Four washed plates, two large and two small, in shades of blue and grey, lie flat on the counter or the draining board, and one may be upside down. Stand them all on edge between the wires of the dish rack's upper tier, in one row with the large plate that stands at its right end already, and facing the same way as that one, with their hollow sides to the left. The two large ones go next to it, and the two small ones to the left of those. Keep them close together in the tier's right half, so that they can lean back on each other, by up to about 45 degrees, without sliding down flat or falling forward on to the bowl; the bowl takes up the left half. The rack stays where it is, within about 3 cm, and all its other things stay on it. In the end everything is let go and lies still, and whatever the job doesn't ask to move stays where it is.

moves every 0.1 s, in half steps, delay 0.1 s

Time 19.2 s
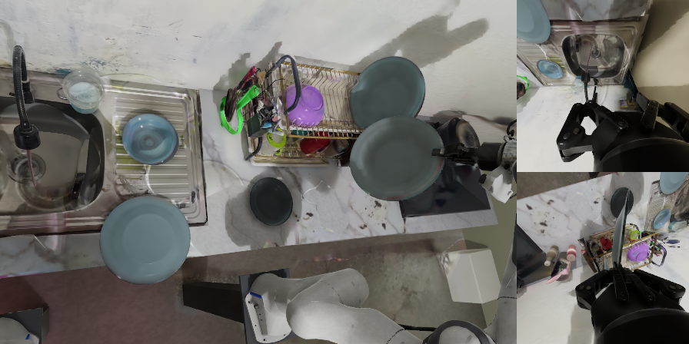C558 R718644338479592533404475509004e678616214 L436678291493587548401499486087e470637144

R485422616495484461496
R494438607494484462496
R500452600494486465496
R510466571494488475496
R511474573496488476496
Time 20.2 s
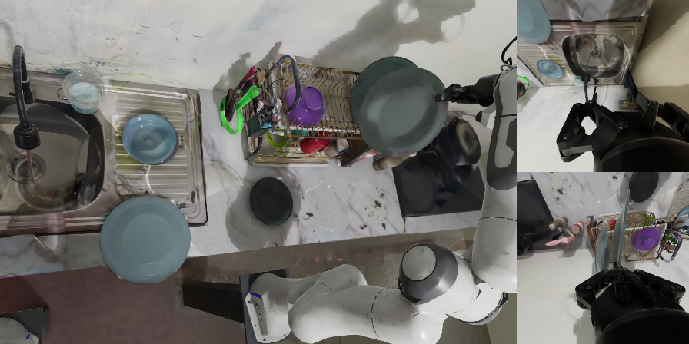C558 R709630370499595532400501497004e664610247 L436678291493587548401499486087e470637144

R517508595501488470496
R524508580500490474496
R528512571499492479496
R533514562499494482496
R535514553500494484496
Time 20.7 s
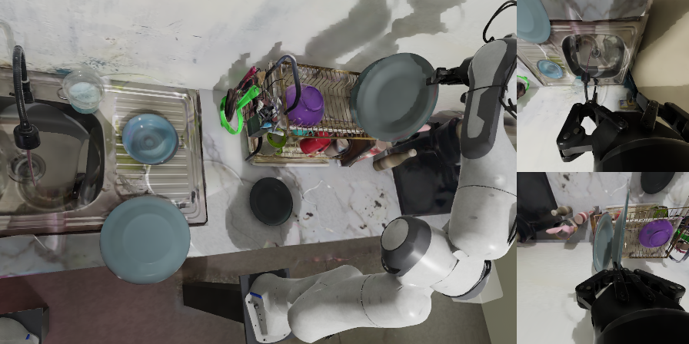C558 R706633384508594532401511492004e657613260 L436678291493587548401499486087e470637144

R534512547500496487496
R532510540500496487496
R531506535500496487496
R528504532500496490496
R528504529500494490496
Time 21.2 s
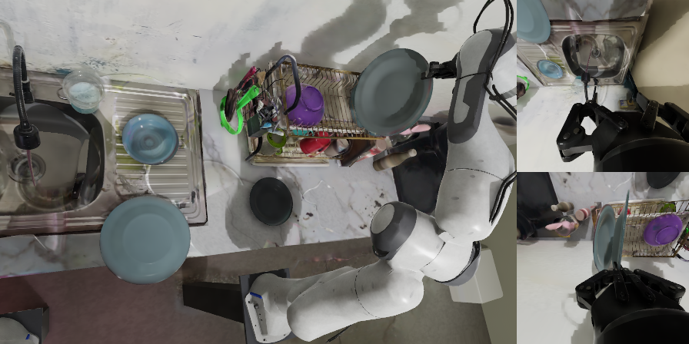C558 R706636391510594532401514492004e655615266 L436678291493587548401499486087e470637144

R528504529500494490496
R529506528500494490496
R527504524500496490496
R528500519500496490496
R528498517501496493496
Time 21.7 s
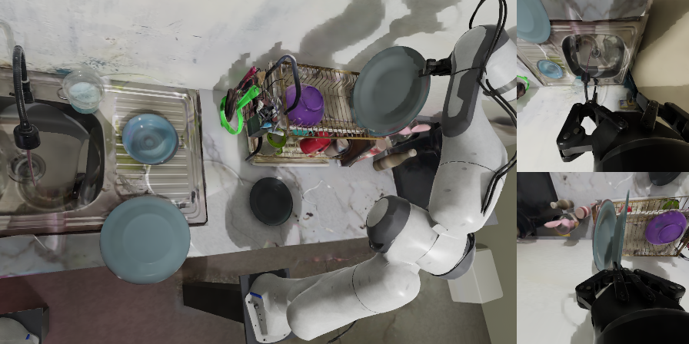C558 R706638394511594532401514491004e654617269 L436678291493587548401499486087e470637144

R527496514501496493496
R527496511501496493496
R527496508499494492496
R522498507501496493496
R515498507
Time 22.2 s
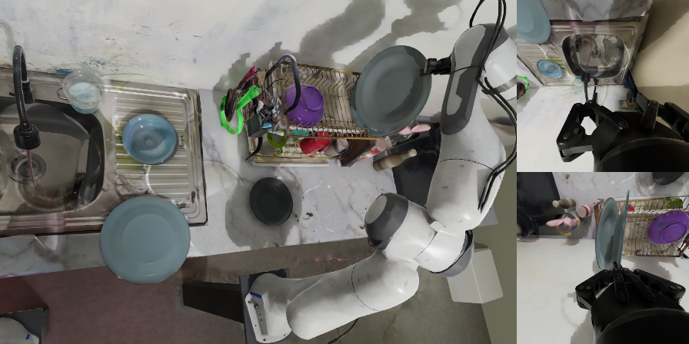C558 R708638395512594532402516490004e654618271 L436678291493587548401499486087e470637144

R508500506
hold
hold
hold
hold
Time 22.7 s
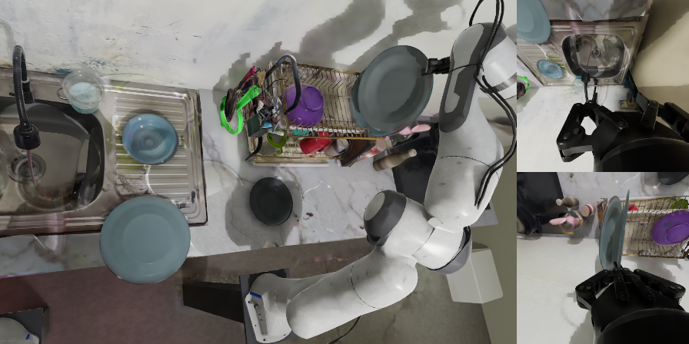C558 R710638396514594532402518489004e654618272 L436678291493587548401499486087e470637144

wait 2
R500506497
R501512496
R501514496499498502496
R501520496
R502526494
R504526495
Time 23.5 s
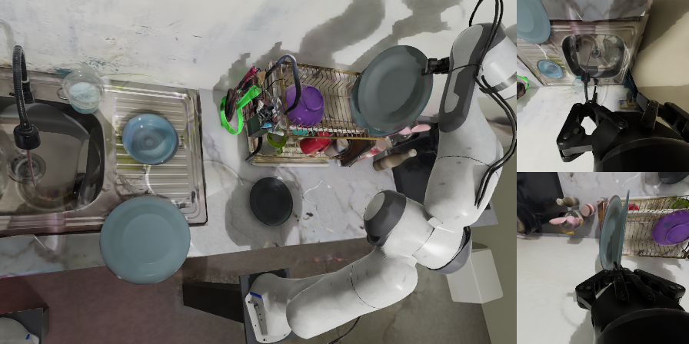C558 R710638396514594533402518489004e654618272 L436678291493587548401499486087e470637144

R501528496
R499528494500498503496
R498524493
R495526491
R491526488
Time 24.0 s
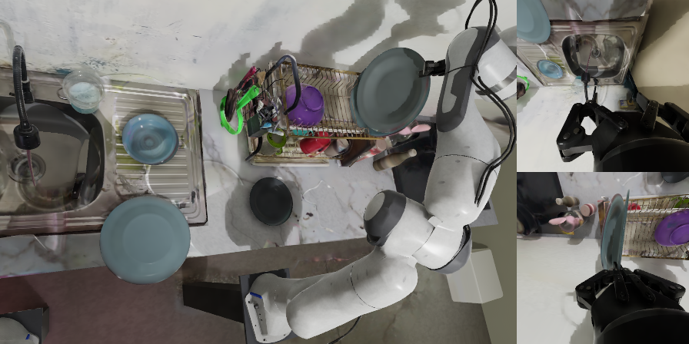C558 R712642397514593533402519490004e654618272 L436678291493587548401499486087e470637144

R489524489
R487524487
R487524484
R487524484
R488524483
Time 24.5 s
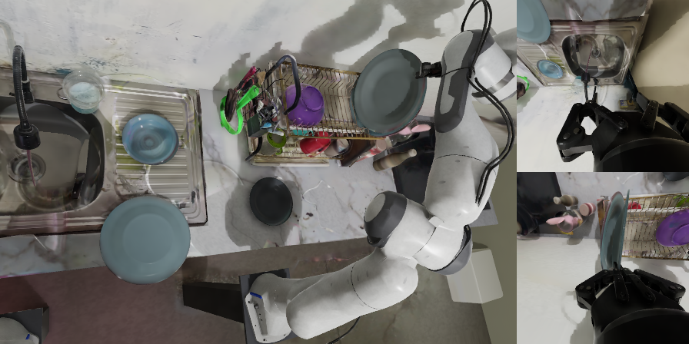C558 R712645397514593533402518490004e654618271 L436678291493587548401499486087e470637144

R488526483
R488524483
R488526483
R488526483
R488526483
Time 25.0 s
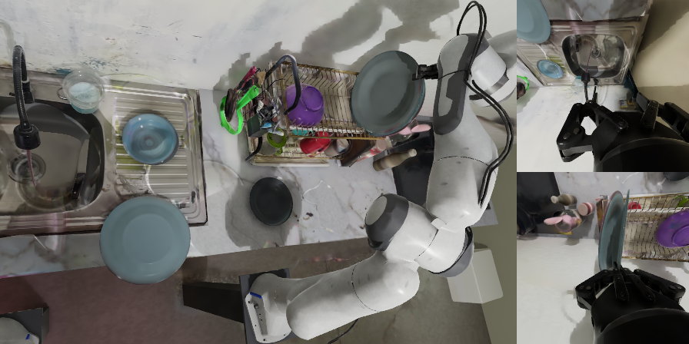C558 R712647397513593533402518489004e654617270 L436678291493587548401499486087e470637144

R486526482
R486528482
R485526483
R488526483
R488528483
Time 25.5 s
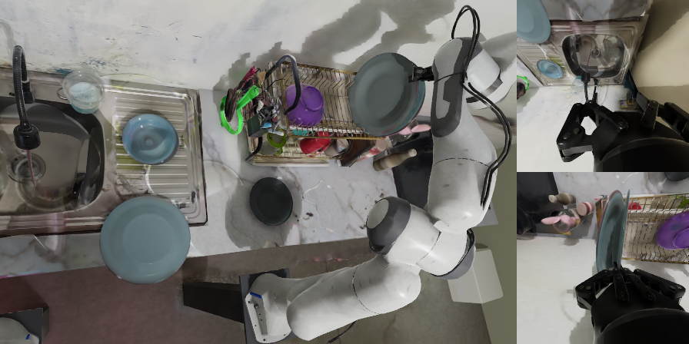C558 R711651397513593533402518488004e654617269 L436678291493587548401499486087e470637144

R488526483
R491526483
R491528483
R491528483
R489528481
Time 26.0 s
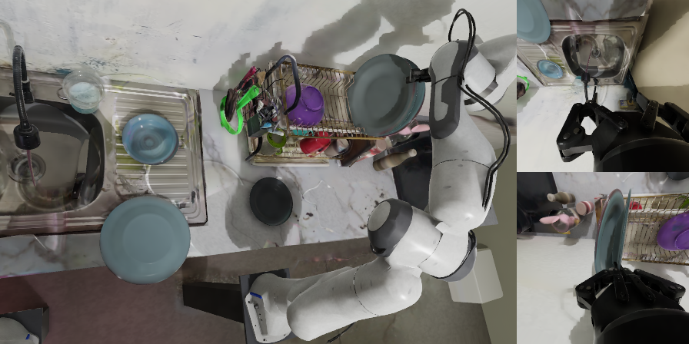C558 R711652397513593534402518488004e654616268 L436678291493587548401499486087e470637144

R489528481
R488528483
R488528483
R488528483
R488528483
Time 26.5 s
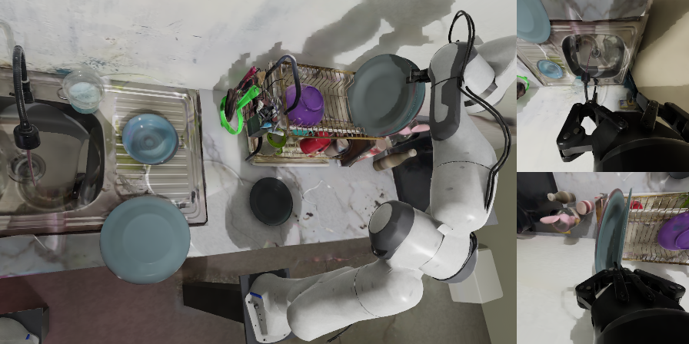C558 R711652397513593535402519488004e654616267 L436678291493587548401499486087e470637144

R491528483495500503496
R492530484493500505496
R500500500500500500496
R500500500
hold
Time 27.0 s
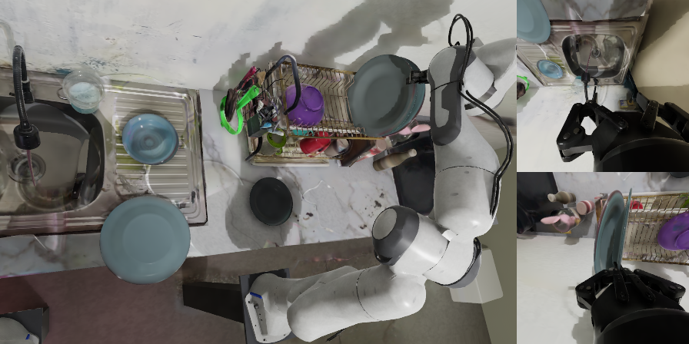C558 R711652396514592536403519489004e655615264 L436678291493587548401499486087e470637144

hold
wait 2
R509502502499500504496
R513502503499500507496
R518504504498500509496
R521504506497500510496
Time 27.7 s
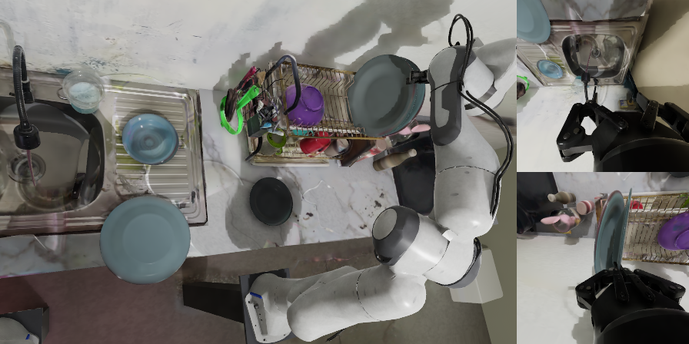C558 R711652396513592536402518489004e655615264 L436678291493587548401499486087e470637144

R521504509496498512496
R521504512494496511496
R514502514495494506496
R509502515495494503514
R505500517497494500514
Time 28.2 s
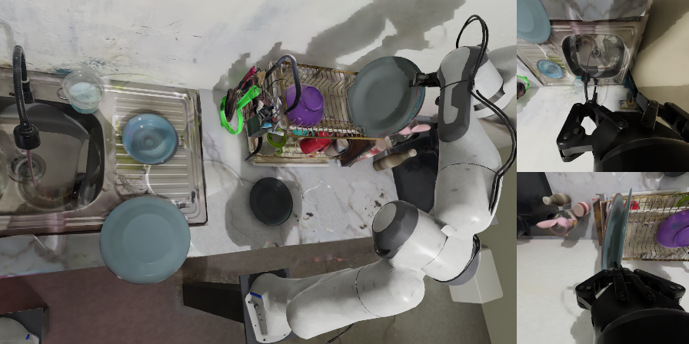C558 R714653395508593536401512491004e656616266 L436678291493587548401499486087e470637144

R503500515497494500513
R502498514497494500500
R503496512497494500500
R504496511
R503496510
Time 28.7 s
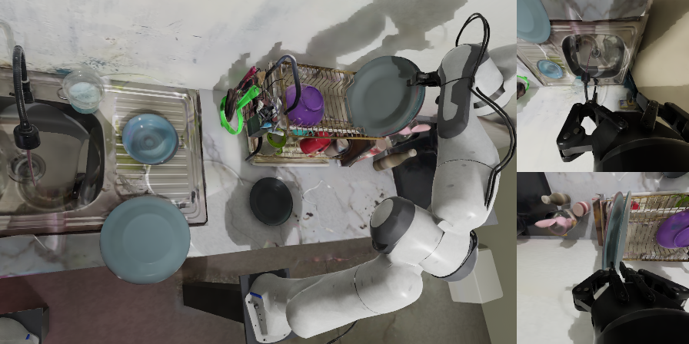C558 R715653396507593535401511489018e656617269 L436678291493587548401499486087e470637144

R499494507
R496494505
R496494502
R498496499
hold
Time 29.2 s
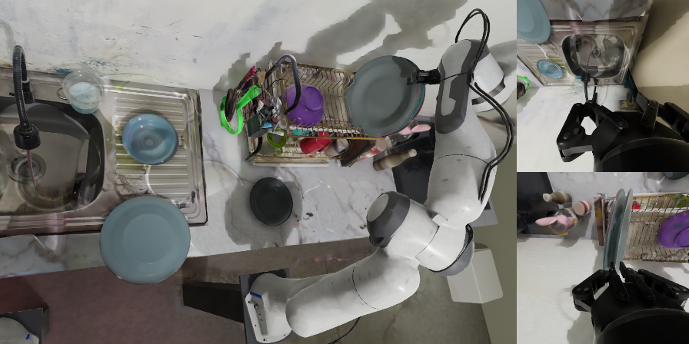C558 R715653398507594534401512488018e655618271 L436678291493587548401499486087e470637144

hold
hold
hold
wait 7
R497504498
R497504498
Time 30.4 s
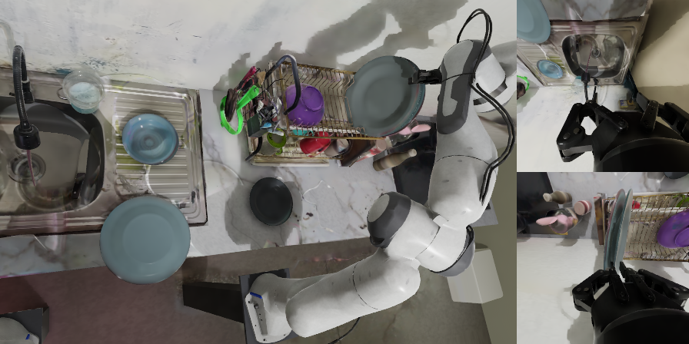C558 R715652397507594535401512488018e656618271 L436678291493587548401499486087e470637144

R498504499
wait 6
R497488498
R497474495
R496444489
R496416482
R475414470
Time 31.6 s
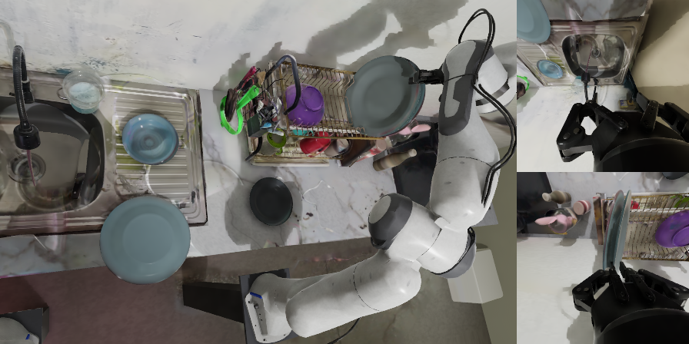C558 R714650397506593535401511488018e656617270 L436678291493587548401499486087e470637144

R457424461
R445444457
R433462450
R425480443
R421492438
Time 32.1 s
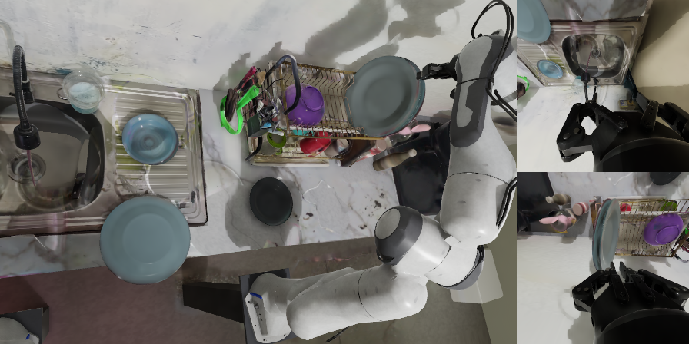C558 R706638392506593536402512487018e656614264 L436678291493587548401499486087e470637144

R443496450
R443498450
R444502448
R437504445
R449502458
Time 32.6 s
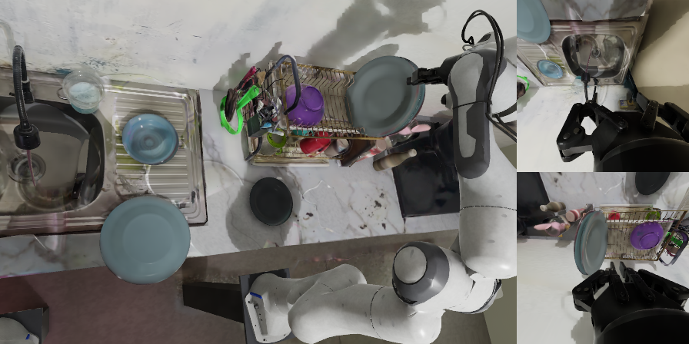C558 R691637382506594533402511487018e661610248 L436678291493587548401499486087e470637144

R449502455
R449506452503504500500
R442510447504506498500
R457508458504506498500
R456510455504506498500
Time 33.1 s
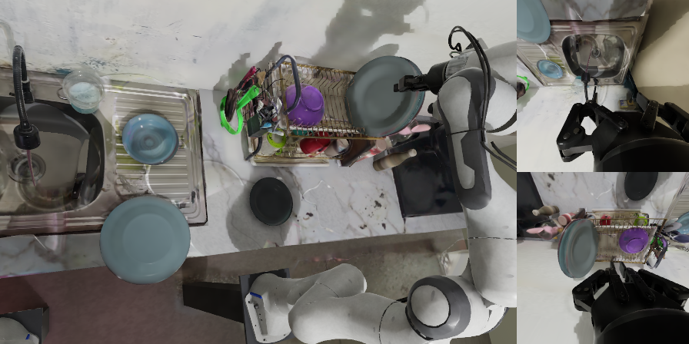C558 R678638373505594533402511486018e666610236 L436678291493587548401499486087e470637144

R456512453503506500500
R450516448503506500500
R465514460503508500500
R466516456502508497500
R466520453502508497500
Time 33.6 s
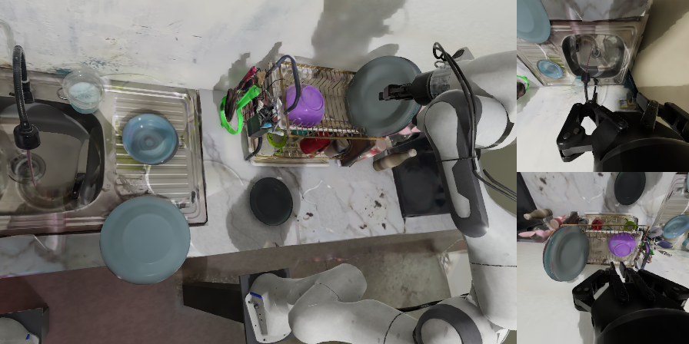C558 R665640364504594534402510485018e670611226 L436678291493587548401499486087e470637144

R457522448502508497500
R473518461502508497500
R472520458502508497500
R471522456502510497500
R463526450502510497500
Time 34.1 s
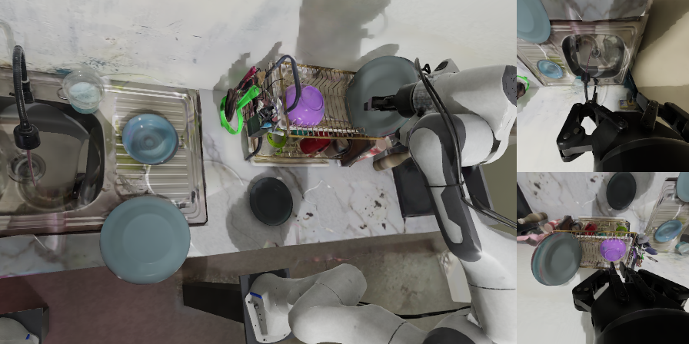C558 R654643355504594534402510484018e673613218 L436678291493587548401499486087e470637144

R476522463502510497500
R475524460502508497500
R474526459502508497500
R465530454504508495500
R478524467504508495500
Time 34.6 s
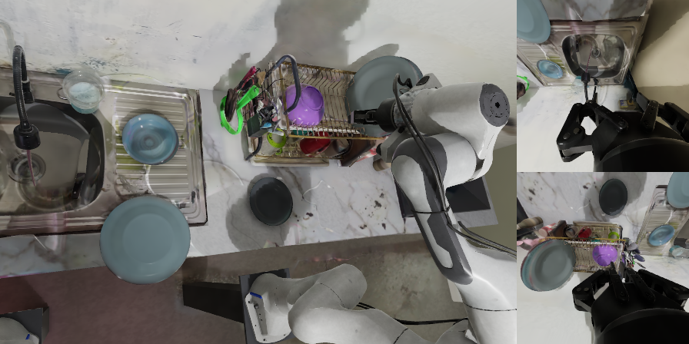C558 R643647345504594534402510484018e675615211 L436678291493587548401499486087e470637144

R476526466508506493500
R474528465510504490500
R465532457513502490500
R478524467512502491500
R476526466514500488500
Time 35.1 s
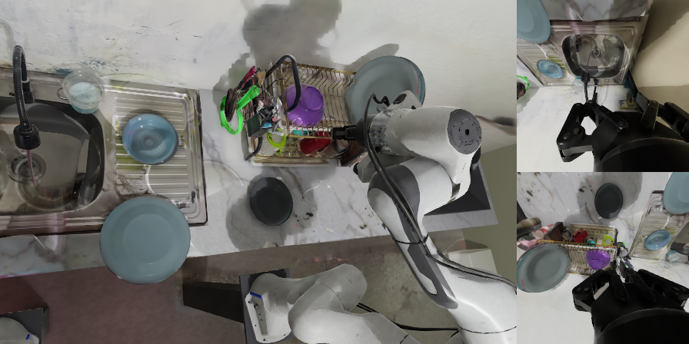C558 R632652335507592537403515482018e676618204 L436678291493587548401499486087e470637144

R474528465517496488500
R467534458520494485500
R476526469517498488500
R473528466518496486506
R472528465518494486506
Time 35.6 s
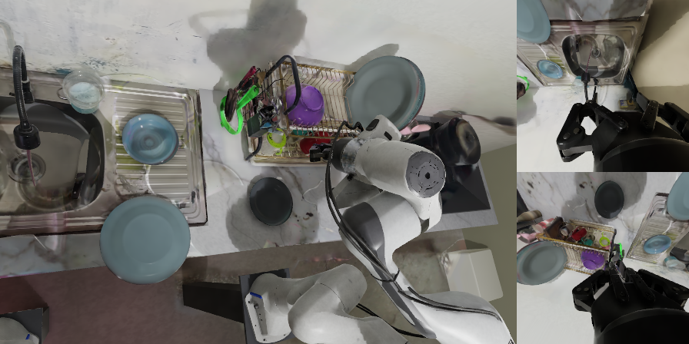C558 R623658326512588546406524478019e679623196 L436678291493587548401499486087e470637144

R461534459521492486505
R471526469517494488500
R469528465519494489509
R464528464520492488509
R457532458521490486505
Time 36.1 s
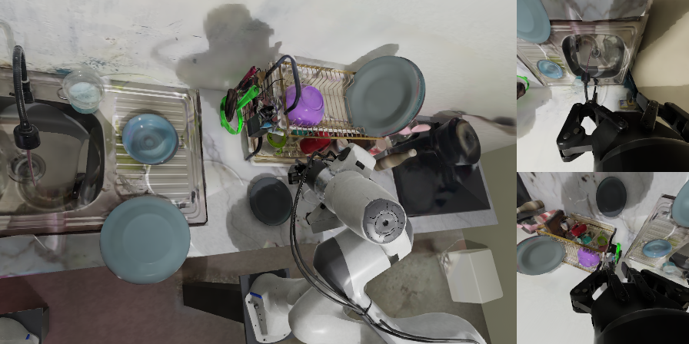C558 R615664317516582555410535474030e681628189 L436678291493587548401499486087e470637144

R466524468517494488500
R466526466517494488500
R463528466517492488500
R454534458521490486500
R464524469517492491500
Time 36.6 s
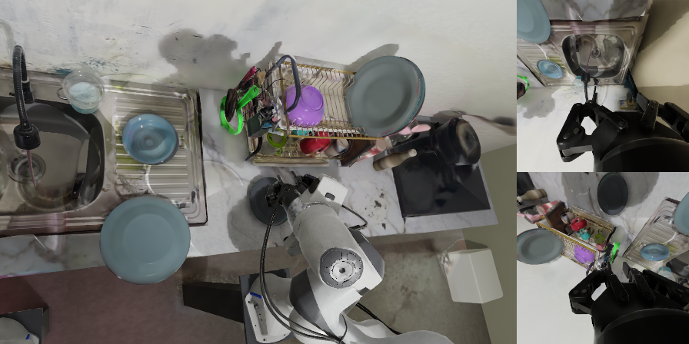C558 R607672308519574565416546471033e683633185 L436678291493587548401499486087e470637144

R463526466519492489500
R460528463517490488500
R451534456520488485500
R459526468516492490500
R459528465517490488500
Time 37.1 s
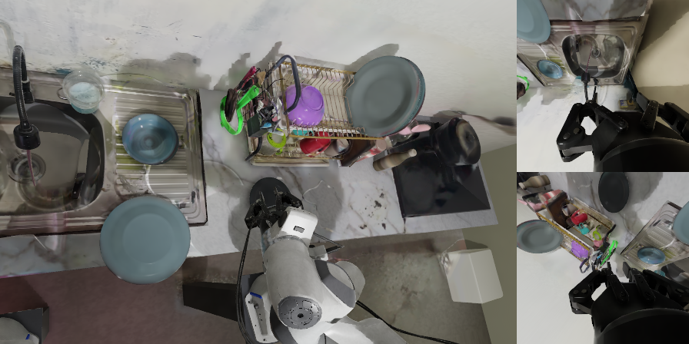C558 R599679299520565573423557470033e685636182 L436678291493587548401499486087e470637144

R456530463517490488500
R446536455518488486500
R453528463516490490500
R450534460514490488500
R445540457514488488500e477466523
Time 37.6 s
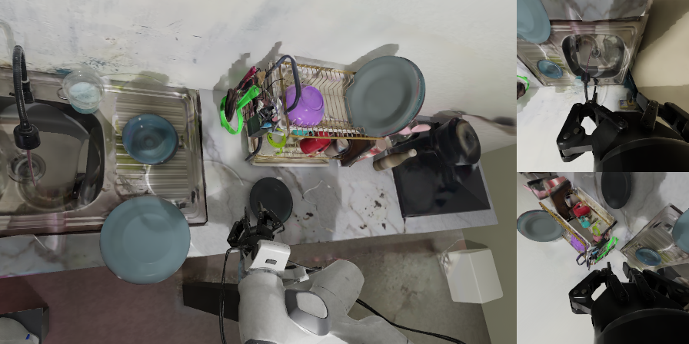C558 R593686291520554582431567472033e686637181 L436678291493587548401499486087e470637144

R436550449514486486500e467458525
R445542459510490490500
R445544457510490487500
R443546453511490486500
R435552444512486484500
